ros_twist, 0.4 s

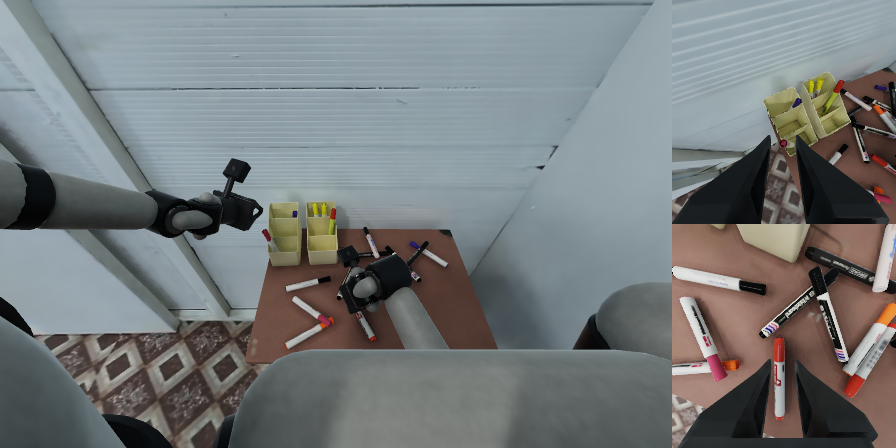R 387 9 55, 35 15 -92, 44 -90 2, 29. L 533 264 224, 72 -30 -63, -40 -91 -2, 29. Base. Camera 63 58 654, 70 0 -72, 0 -100 0

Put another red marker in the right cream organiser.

right_twist: {linear: {x: -0.003, y: 0.007, z: 0.001}, angular: {x: 0.02, y: 0.01, z: 0.00}}
right_gripper: {position: 0.030}
left_twist: {linear: {x: -0.021, y: 0.009, z: 0.003}, angular: {x: 0.04, y: 0.17, z: -0.05}}
left_gripper: {position: 0.030}
cmd_vel: {linear: {x: 0.000, y: 0.000}, angular: {z: 0.000}}
